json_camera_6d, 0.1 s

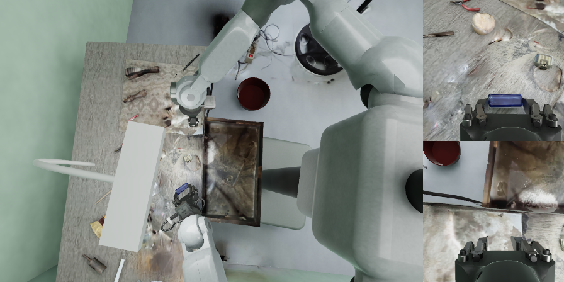R -76 -92 958, -5 16 99, 5 99 -16, 43. L -123 201 937, -29 -27 92, 81 -58 8, 61. Camera 1105, 0 -15 -99
{"right": {"position": [-0.076, -0.092, 0.958], "rotation": [0.998, -0.037, 0.056, 0.045, 0.986, -0.157], "gripper": 0.043}, "left": {"position": [-0.123, 0.201, 0.937], "rotation": [-0.515, -0.765, -0.387, 0.807, -0.585, 0.083], "gripper": 0.061}}

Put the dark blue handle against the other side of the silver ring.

{"right": {"position": [-0.076, -0.092, 0.958], "rotation": [0.998, -0.037, 0.056, 0.046, 0.987, -0.156], "gripper": 0.045}, "left": {"position": [-0.102, 0.145, 0.947], "rotation": [-0.392, -0.835, -0.386, 0.892, -0.448, 0.064], "gripper": 0.050}}
